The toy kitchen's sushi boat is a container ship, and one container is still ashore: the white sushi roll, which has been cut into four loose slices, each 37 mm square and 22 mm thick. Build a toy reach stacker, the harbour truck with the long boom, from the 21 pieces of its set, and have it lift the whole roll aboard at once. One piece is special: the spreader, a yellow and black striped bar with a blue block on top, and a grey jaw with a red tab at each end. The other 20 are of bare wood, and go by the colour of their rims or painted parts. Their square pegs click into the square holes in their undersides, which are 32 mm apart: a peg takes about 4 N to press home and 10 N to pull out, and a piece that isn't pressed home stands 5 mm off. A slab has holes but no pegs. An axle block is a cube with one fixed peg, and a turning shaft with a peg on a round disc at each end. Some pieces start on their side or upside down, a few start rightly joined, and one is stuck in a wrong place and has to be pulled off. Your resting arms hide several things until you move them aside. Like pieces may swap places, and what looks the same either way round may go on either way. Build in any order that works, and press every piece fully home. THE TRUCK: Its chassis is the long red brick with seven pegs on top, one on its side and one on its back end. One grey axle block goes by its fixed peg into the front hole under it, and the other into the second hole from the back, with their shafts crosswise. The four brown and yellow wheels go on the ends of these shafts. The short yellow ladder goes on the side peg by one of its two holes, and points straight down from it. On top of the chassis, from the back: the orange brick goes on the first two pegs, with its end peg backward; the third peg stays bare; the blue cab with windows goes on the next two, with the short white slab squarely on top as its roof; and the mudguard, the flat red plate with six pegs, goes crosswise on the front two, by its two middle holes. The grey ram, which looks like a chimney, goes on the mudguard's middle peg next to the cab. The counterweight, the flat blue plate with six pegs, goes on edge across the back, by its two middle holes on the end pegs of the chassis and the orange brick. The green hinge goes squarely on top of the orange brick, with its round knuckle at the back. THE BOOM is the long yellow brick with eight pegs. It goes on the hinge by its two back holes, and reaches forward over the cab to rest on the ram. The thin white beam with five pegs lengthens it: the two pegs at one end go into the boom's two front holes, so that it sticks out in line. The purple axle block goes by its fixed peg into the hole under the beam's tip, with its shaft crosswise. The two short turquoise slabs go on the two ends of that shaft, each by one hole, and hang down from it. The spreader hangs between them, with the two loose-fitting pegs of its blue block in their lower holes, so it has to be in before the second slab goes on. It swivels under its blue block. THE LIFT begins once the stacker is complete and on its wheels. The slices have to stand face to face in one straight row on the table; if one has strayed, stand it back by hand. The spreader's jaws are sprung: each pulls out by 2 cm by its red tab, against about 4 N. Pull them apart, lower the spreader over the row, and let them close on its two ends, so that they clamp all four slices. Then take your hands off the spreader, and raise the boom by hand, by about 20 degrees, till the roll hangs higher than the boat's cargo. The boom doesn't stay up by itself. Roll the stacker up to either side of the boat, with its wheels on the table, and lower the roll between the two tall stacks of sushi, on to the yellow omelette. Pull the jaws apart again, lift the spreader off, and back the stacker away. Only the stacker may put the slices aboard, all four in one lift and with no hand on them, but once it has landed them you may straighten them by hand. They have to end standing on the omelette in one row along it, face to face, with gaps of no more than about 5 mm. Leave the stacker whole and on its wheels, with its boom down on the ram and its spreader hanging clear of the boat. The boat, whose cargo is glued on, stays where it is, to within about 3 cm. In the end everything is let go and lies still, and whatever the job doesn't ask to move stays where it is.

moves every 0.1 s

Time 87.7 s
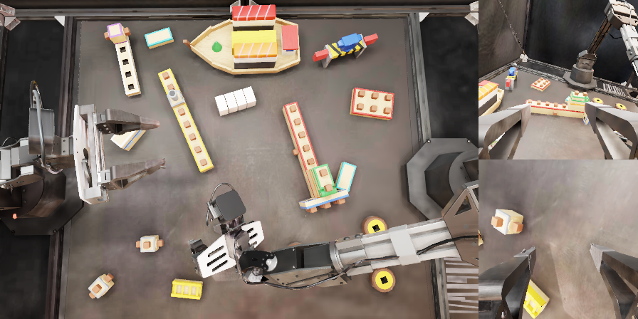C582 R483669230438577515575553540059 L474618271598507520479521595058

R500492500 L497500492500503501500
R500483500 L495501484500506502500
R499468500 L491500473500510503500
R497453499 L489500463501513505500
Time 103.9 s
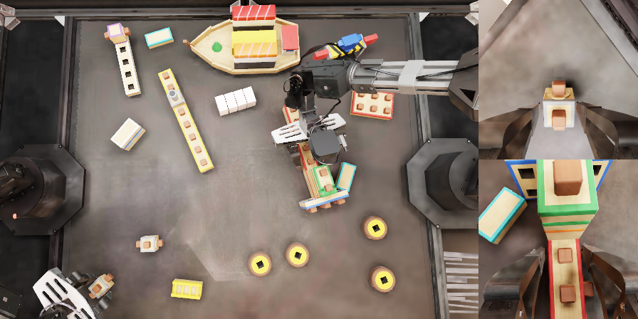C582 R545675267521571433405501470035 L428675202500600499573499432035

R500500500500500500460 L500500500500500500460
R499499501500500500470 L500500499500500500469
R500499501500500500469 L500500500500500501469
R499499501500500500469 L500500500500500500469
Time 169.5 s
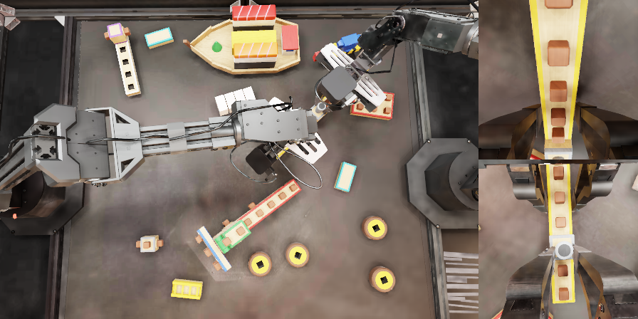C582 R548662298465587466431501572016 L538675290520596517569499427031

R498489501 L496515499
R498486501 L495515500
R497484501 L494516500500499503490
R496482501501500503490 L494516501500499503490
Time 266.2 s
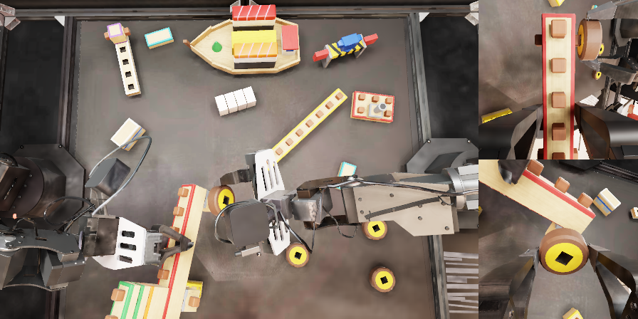C582 R494632248423564498478477595051 L482627233566575500425566498031

R498501499
R498501499
R498502499
hold
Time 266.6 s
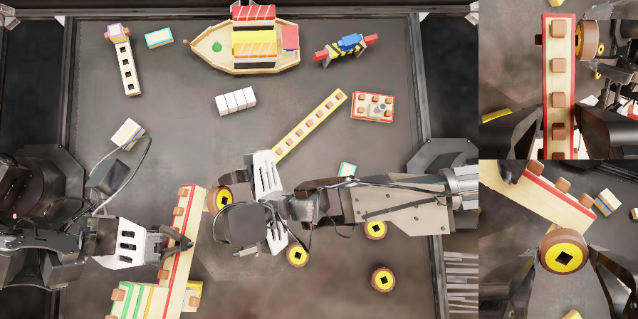C582 R494632248423564498478477595051 L482627233566575500425566498031

hold
hold
hold
hold
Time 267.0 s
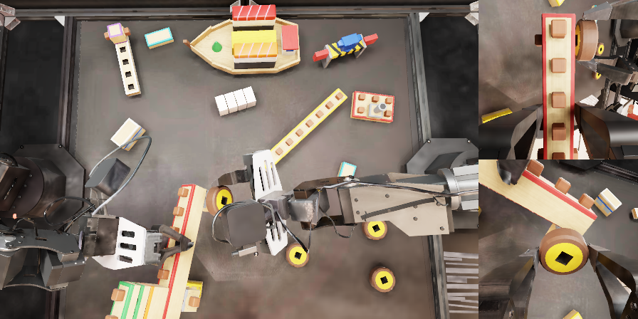C582 R494632248423564498479477595051 L482627233566575500425566498031

R499500500
R498502500
R497503500
R496502500
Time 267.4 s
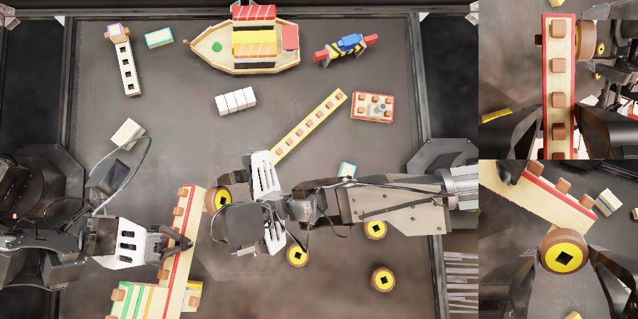C582 R493633248423564498478477595051 L481627233566575500425566498031

R496502500
R496503500
R496502500
R495503500499499500490
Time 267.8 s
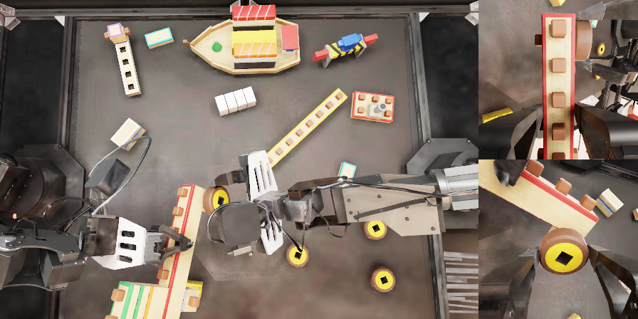C582 R492634248423564498478477595051 L481627233566575500425566497031

R496502500
R497501500
hold
R498499500
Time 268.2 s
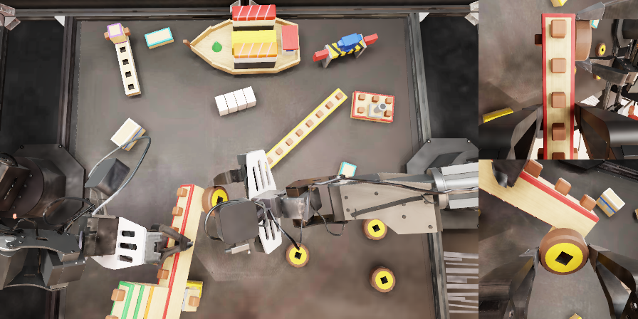C582 R492634248424564497478478595051 L481627233566575500425566497031

R498499500
R498499500
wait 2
R498499500
hold
R500499500
R501497500
R501498500501500500514
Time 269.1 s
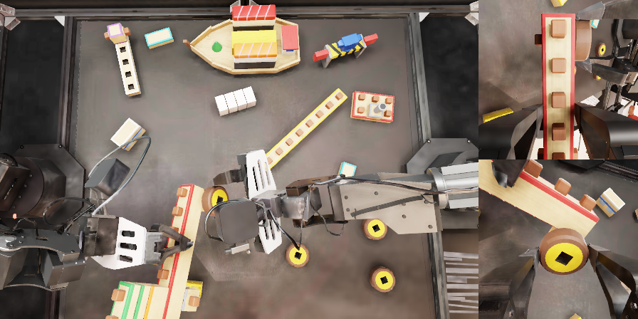C582 R492634248424564497478478595051 L481627233566575500425566497031

R501498500501500500508
R501497500501499500507
R501498500
R501498499 L498502500
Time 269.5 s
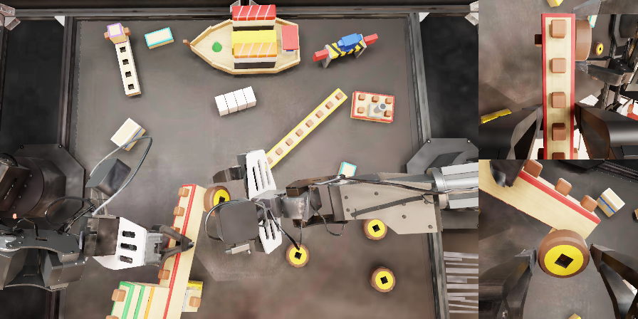C582 R492634248424564497478478595058 L482627233567574500426567498031

R501498500 L498502501
R501498500
R501498500
R501498500
R501498500
R501497500
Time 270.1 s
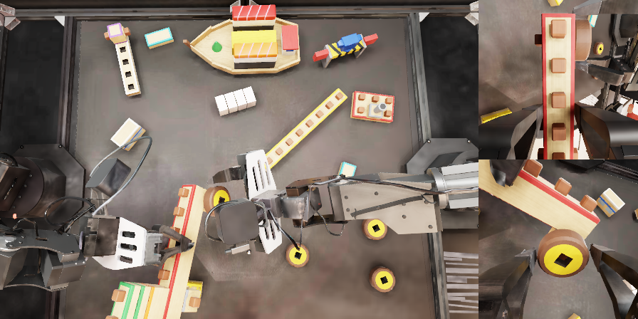C582 R492634248424565497478478595058 L482627233567575499425567498031

R501497500
R500498500
R500498500
R500497500
R500497500
R500497500
R500497500
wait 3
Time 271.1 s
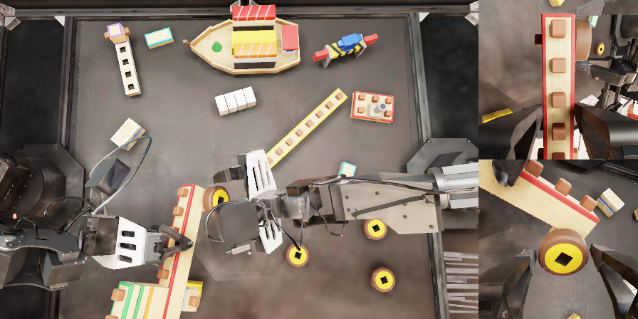C582 R492634248424565497478477595058 L481627233566575500425566498031

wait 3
R507495500
R513489500
R526489495500499497500
R535494491500498493500
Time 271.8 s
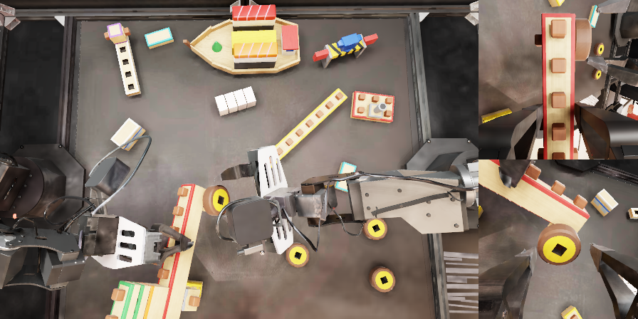C582 R497628249424565498478477595058 L481627233566575500425566498031

R537506482500495488500
R536518474500493484500
R529522476500493485500
R528525477501493484500
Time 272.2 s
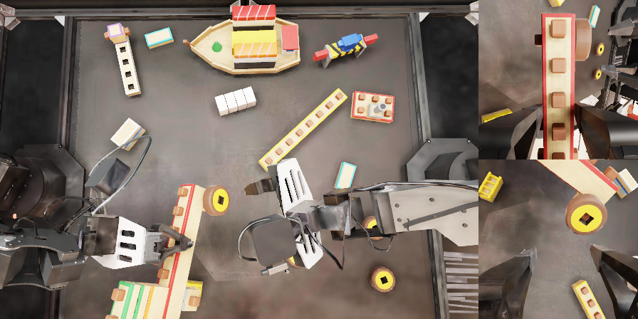C582 R507631242434575493468480593058 L481627233566575500425566498031

R529527476501492481500
R530529473502491479500
R527529472503490478500
R525528474504490478500
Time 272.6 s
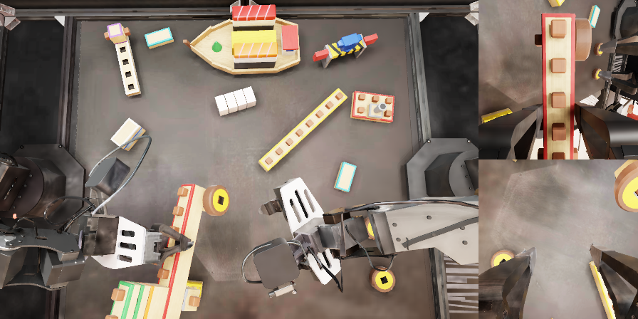C582 R517638235454588491455486588058 L481627233566575500425566498031

R525528474504490479500
R526529474505490479500
R527530473505490479500
R528531473506490479500
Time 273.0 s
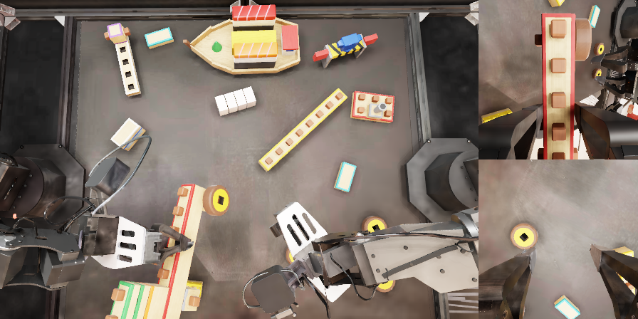C582 R526647227477597492443493582058 L481627233566575500425566498031

R527531474506491481500
R521525480505493485500
R517524484504495489500
R514524487503496491500
